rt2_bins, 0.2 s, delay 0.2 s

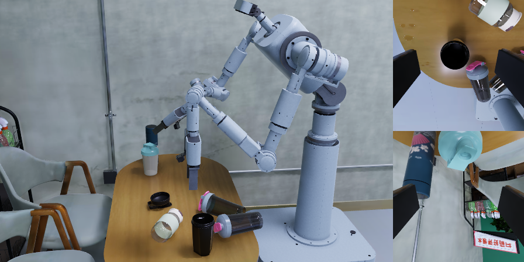R 547 -247 265, 65 -40 -65, 53 85 1, 88. L 454 412 297, 2 2 -100, -2 -100 -2, 88. Camera 590 1770 985, -10 -93 -34, -99 11 0

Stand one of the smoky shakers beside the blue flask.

0 82 230 77 173 153 148 0 128 128 128 128 128 128 1
